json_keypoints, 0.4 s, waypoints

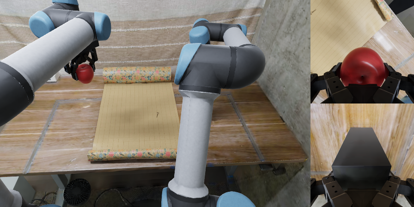R 572 -328 203, 0 -32 -95, 100 0 0, 74. L 544 229 334, 0 0 -100, -71 71 0, 73. Camera -203 -12 817, 74 -5 -67, -7 -100 0
{"right": {"points": [571.7, -290.1, 317.3, 524.8, -328.0, 203.3, 618.9, -328.3, 203.6]}, "left": {"points": [544.0, 228.3, 453.6, 510.4, 261.5, 333.8, 576.6, 195.6, 333.4]}}

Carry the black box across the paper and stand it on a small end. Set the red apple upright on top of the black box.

{"right": {"points": [571.0, -299.6, 313.1, 535.6, -338.0, 199.4, 606.6, -338.2, 199.6]}, "left": {"points": [544.7, 228.4, 454.1, 518.8, 252.9, 334.2, 568.9, 203.1, 334.0]}}
